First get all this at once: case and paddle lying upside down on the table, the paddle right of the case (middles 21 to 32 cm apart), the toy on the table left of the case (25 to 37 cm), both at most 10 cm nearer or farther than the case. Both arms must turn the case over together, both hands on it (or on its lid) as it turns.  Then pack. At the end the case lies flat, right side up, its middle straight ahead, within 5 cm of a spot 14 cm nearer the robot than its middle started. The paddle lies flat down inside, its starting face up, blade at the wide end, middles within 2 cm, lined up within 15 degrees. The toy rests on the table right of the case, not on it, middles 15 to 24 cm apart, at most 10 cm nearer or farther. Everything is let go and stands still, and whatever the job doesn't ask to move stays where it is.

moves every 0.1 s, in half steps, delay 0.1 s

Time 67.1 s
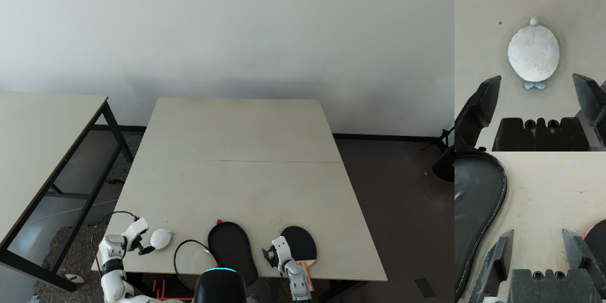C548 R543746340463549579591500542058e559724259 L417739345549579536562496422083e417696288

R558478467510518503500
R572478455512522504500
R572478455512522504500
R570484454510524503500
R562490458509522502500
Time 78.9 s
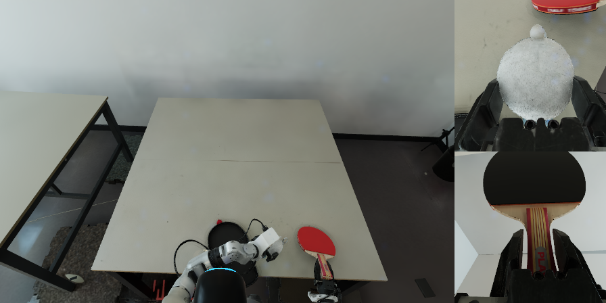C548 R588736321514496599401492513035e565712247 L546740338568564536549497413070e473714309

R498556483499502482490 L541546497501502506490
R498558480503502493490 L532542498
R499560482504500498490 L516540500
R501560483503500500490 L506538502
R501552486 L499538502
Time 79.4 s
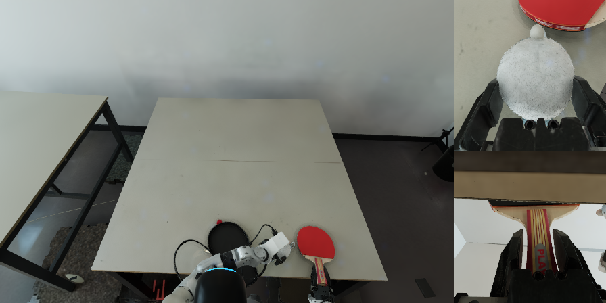C548 R587745319514487598401500514034e560721255 L552748338567565536549498413070e480713307

R500544487492500504490 L500538497
R502540488489500507524 L501526496
R500544490488502508524 L501514496
R498536490489500507521 L501508496500502500515
R496508499500498500505 L501506496499502502515
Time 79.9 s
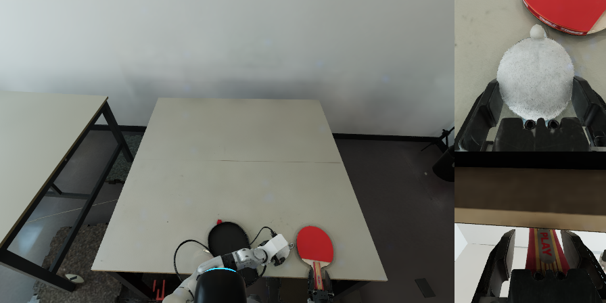C548 R588752317515491598401500515057e556726260 L552752338567565536549498413071e480714306

R494504501 L498506496499502502513
R494504501 L498508496
R494504501 L499504494
R493504502 L501502496
R496504502
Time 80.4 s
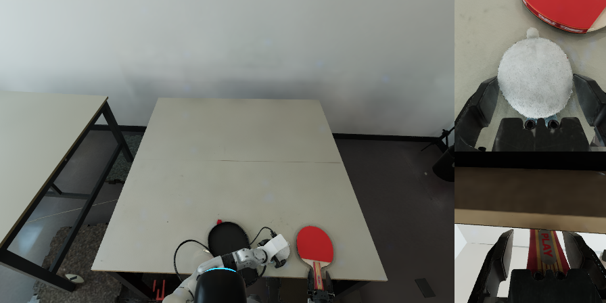C548 R588752317515490598401500515058e558724259 L552752338567565535548498412083e480714306

R493482487490500502500
R493460471485500503500
R478436490485492516500e579386425 L485476490
R475428518492494532500e574384475 L471452482
R488426524490500541500 L462432474
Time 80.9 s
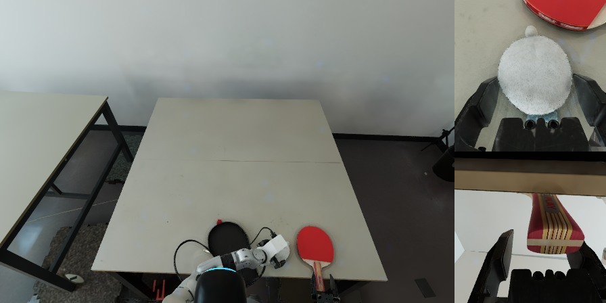C548 R589741314513500599401498513058e565712249 L549750337566566535548499412083e478714307

R492434522488504547500 L461424471
R495454522501504575500 L451430481
R497472516516510605500 L442436489501500496500
R501490508516510582500 L457458496
R501490508515508577500 L453468504502500494500
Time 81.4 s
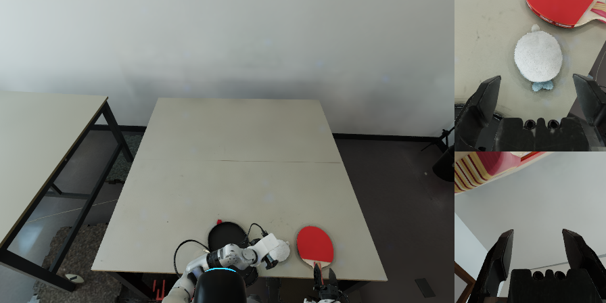C548 R588734316515510598419444518058e573694248 L538736333568565535547498412083e468716309

R499492507516504579500 L442472515502498494500
R500494503515506584500 L432476520502496494500
R498492506518506586500 L435470517502498494500
R498490506519506592500 L432470517503498493500
R499490504516506585500 L435472517503498493500
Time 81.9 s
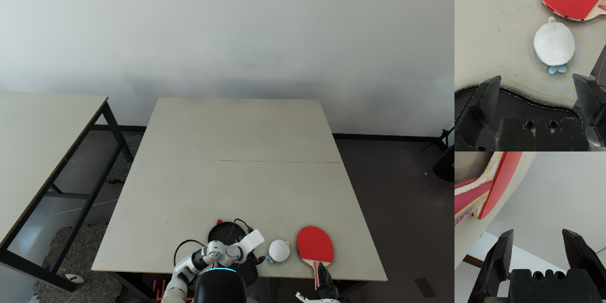C548 R587734316513509599463408513058e573693247 L525732336568563538549499413083e458717309

R502490504515508587500 L435472517502498491500
R501490506517508591500 L432470520502498491500
R502490504516506585500 L434474521502498494500
R502492501517506588500 L434472519503498493500
R502492501517506591500 L430470520503498493500
